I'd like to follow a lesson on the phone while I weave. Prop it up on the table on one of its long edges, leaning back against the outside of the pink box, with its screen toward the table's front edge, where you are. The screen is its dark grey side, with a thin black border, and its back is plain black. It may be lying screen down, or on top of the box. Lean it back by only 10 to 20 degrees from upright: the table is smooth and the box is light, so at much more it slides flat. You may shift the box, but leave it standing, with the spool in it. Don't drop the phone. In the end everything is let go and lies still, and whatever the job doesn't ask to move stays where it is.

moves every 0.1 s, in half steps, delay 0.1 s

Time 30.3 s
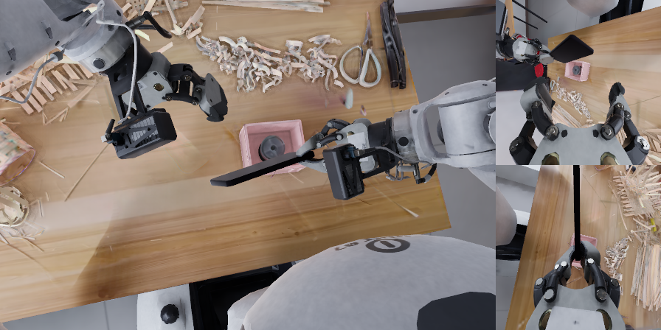C577 R556670280427567489475489596009e667634245 L510654290567563459425555462104e445567256

R560522483466516469491 L492498499480454502500
R556528484468514471491 L492500499478454504500
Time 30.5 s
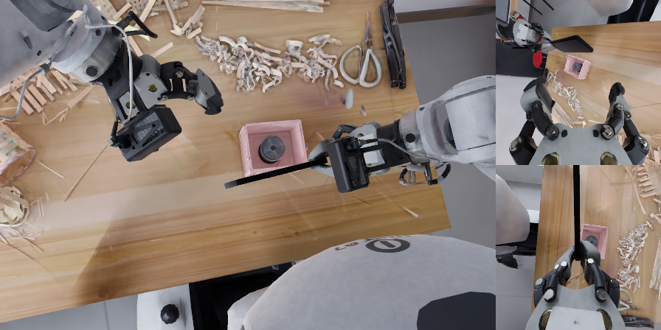C577 R561671278432572485479501598009e669631247 L510654290571561465431552450104e443567253

R553534489469514473491e515470518 L492502499480456503500
R542546497476512480491e506484511 L494504499480456503500
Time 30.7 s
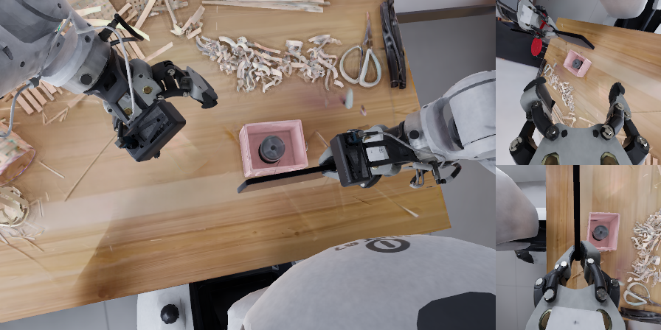C577 R566674276438576480485514598009e670628249 L509654290575559472440547435104e439567249

R535558504483510483491 L494504499480454502500e462516448
R521560506488506488491 L494504499480456502500e462518444
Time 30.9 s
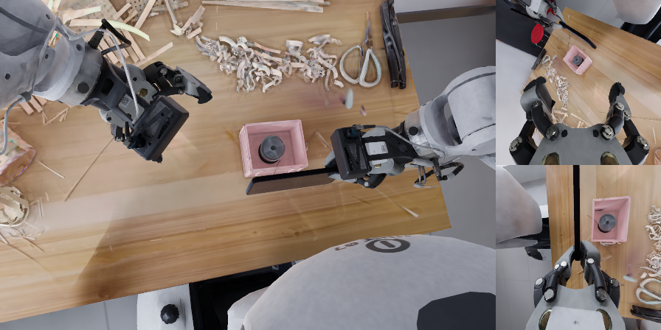C577 R570678276442578476490522597009e671627250 L508655291578559481451541423104e436568245

R508558509493504495491 L496506499480456502500
R502546510 L495508497480456502500
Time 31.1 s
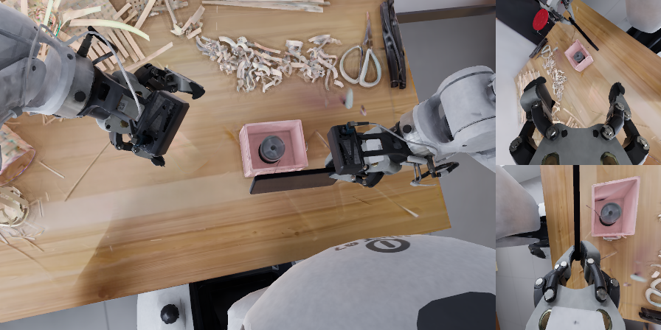C577 R572684277444579475493526596009e670628250 L507655291580559490464534413104e432569240

R501534504 L493510497480454502500
R500516502 L493512497480454503500
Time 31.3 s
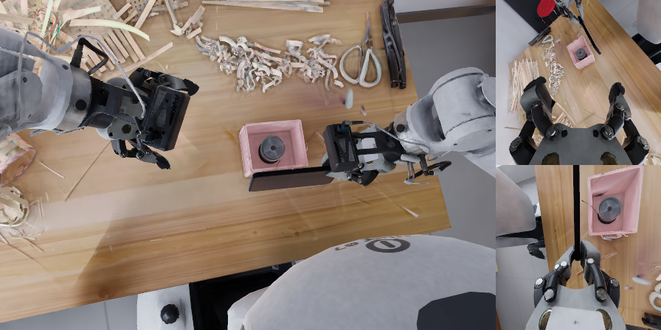C577 R572688278444579475494526596009e669630250 L506657291581559499479528406104e430570235

R500506500 L495514497480456503500
L495514497480456502500
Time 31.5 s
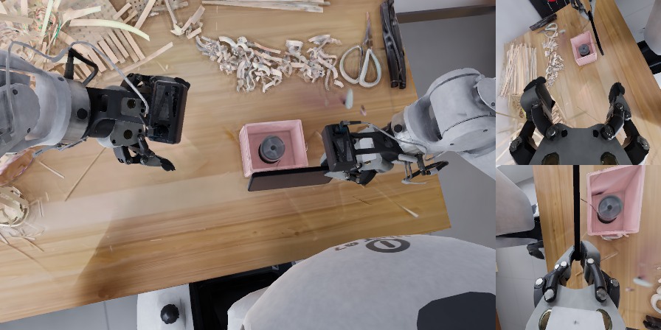C577 R572689278444579474494527596009e668631249 L505659291578561511499519402104e428571229

L494516499480456502500e484520456
L495518497480456502500e487522460
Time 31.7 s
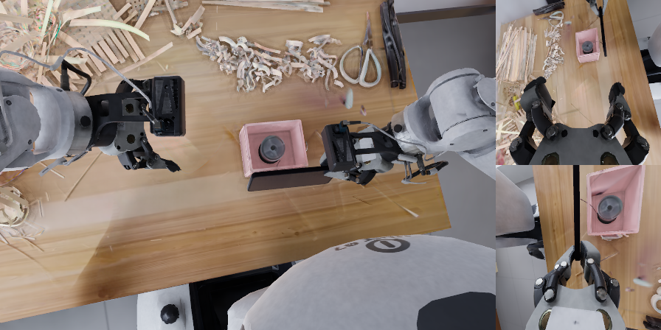C577 R572689278444579474494527596009e668631249 L505660291576563517511513402104e426572226

L497518496482456501500
L497518496482462501500
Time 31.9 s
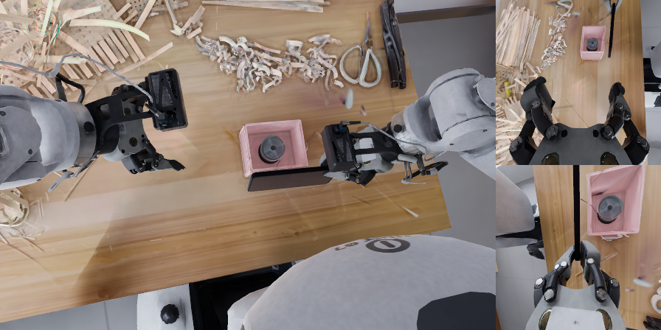C577 R572689278444579474494527596009e668631249 L504662292571565527531505405104e425575222

Re503492508 L497518494484468501500
Re504490509 L499512496490478502500
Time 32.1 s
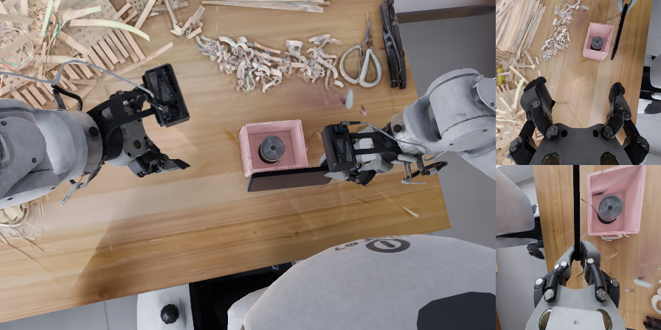C577 R571689278444579474493527596009e668631250 L503664292568567531540501408104e425575221

L501508494492484501500
L501504496496492501500
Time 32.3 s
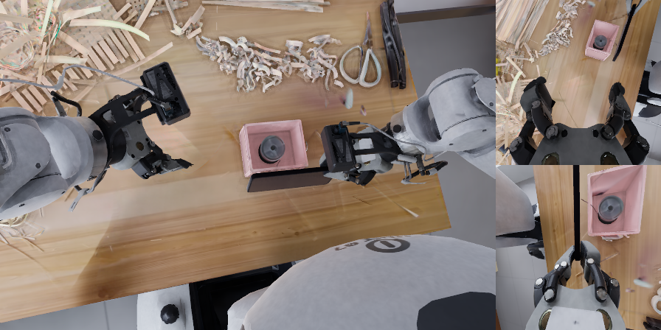C577 R572689278444579474493527596009e669630250 L503665291565568534547499412104e425575220

L502502498
hold
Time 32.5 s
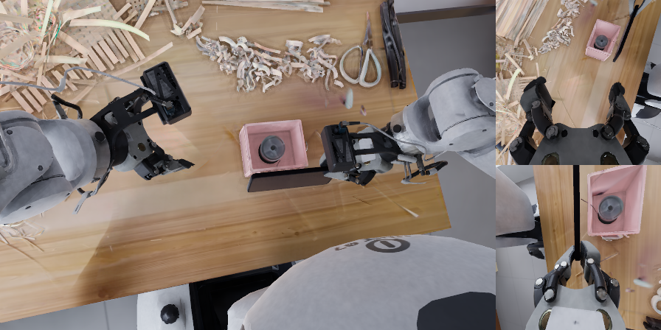C577 R572689278445579474493527596009e669630250 L503665291564569534549498413104e425575220

hold
hold
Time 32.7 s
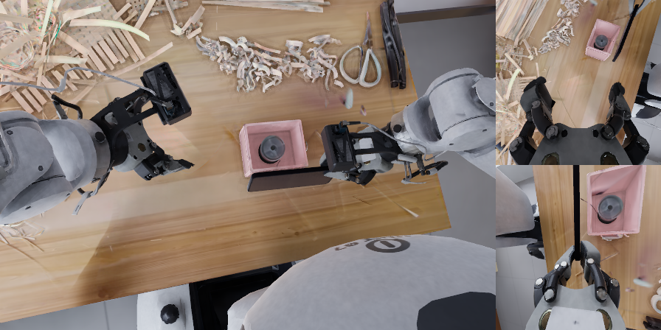C577 R572689278445579474494527596009e669630250 L503665291564569534549498413104e425575220

hold
R500508500
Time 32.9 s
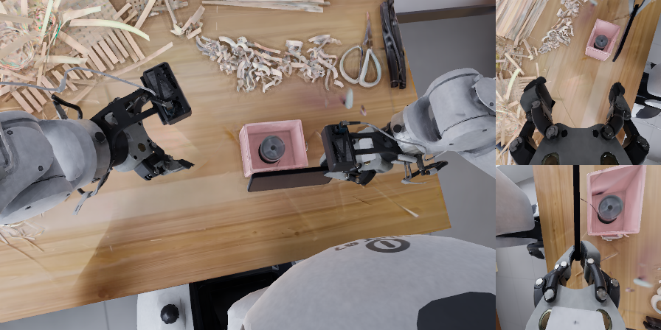C577 R572689278445579474494527596009e669630250 L503665291564569534549498413104e425575220

R500516502498498500491
R498522502
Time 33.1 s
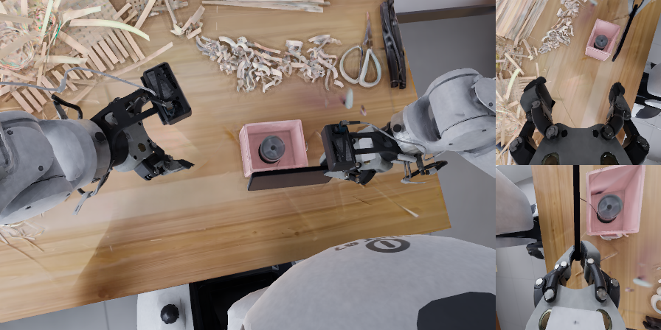C577 R572690279445579474494527596009e669630251 L503665291564569534549498413104e425575220

R496522503496498501491
R496518503
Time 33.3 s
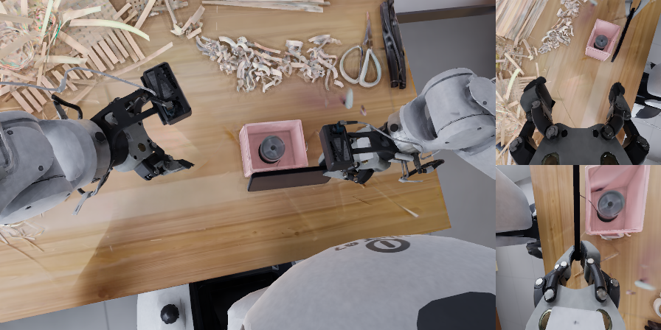C577 R572693279445579473493528596009e668631251 L503665291564569534549498413104e425575220

R496512503
R496510503498500500491
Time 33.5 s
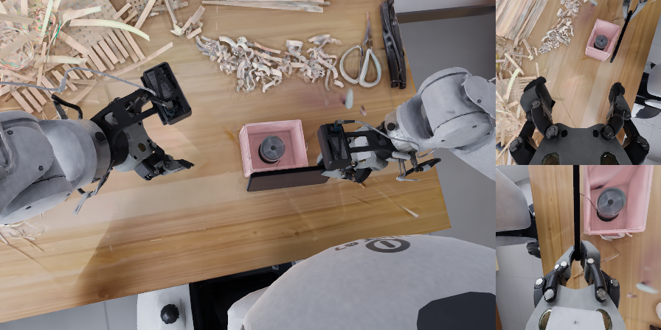C577 R572695279445579472493529596009e667632251 L503665291564569534549498413104e425575220

R496510503
R498512502e496498513
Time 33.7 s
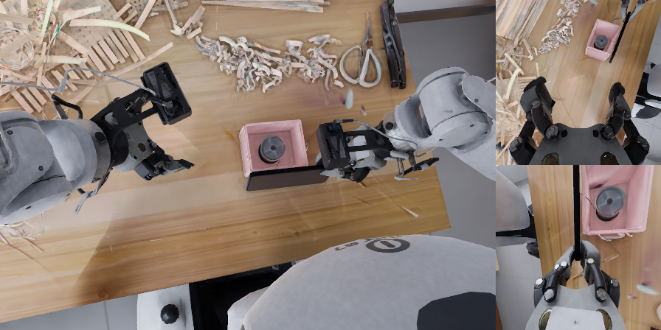C577 R572696280445579472493529595009e666632251 L503665291564569534549498413104e425575220

R498510502498498500491e499496514
R500508502
